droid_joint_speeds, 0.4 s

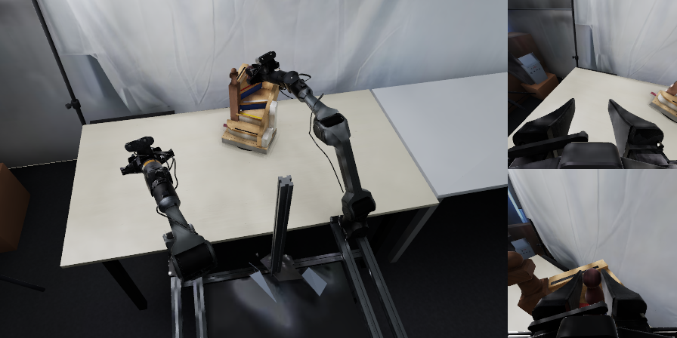R joints 14 135 -123 68 22 -70, 627 -47 291, 80 56 -23, 58 -82 1, 30. L joints 17 41 -34 3 24 -4, 248 377 285, 86 29 -43, 31 -95 -1, 53. Camera -560 166 1146, 62 -12 -78, -18 -98 0

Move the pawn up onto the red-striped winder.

[0.00, 0.00, 0.06, 0.14, -0.02, -0.15, 0.82, 0.00, 0.00, 0.00, 0.00, 0.00, 0.00, 0.45]
